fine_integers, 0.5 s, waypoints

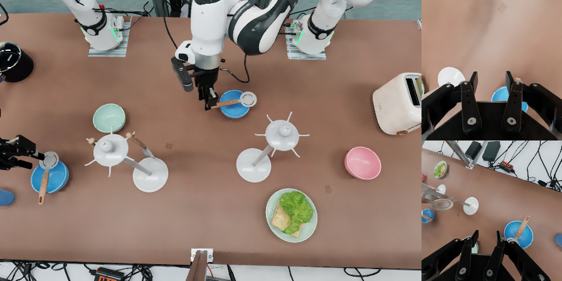R 685 -522 258, 9 37 -92, 47 -83 -29, 50. L 457 4 235, 25 -5 -97, -88 -43 -20, 50. Camera 836 31 931, -32 0 -95, -2 100 0
68472,-52200,25775,-27040,-6526,-2593,4984,45726,444,23513,-25597,16178,-3640,4980

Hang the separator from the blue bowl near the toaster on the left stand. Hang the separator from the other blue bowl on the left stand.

72808,-61096,13830,-31176,-789,1159,5024,37600,8480,12719,-22564,18312,3695,5021
